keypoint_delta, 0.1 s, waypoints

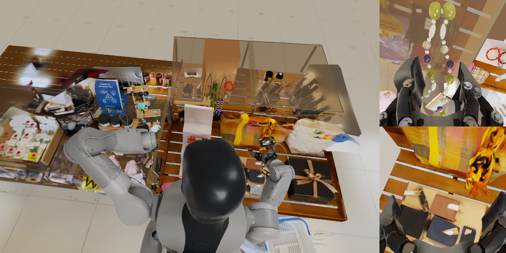R 450 1225 598, -14 58 81, 99 1 16, 126. L -202 1190 580, -6 95 29, 98 0 22, 54. Camera 1491, 2 85 53, 100 -2 0

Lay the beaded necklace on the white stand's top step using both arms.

L500502500495501499504501501
